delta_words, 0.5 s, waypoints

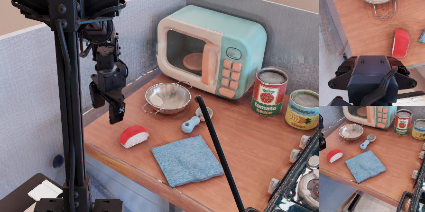R -102 474 627, -4 100 4, 62 6 -79, 52. Camera 531, 0 60 80, 100 0 0

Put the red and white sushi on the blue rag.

R right 36 down 5 near 23 tipnear 2 cw 2 tipright 1
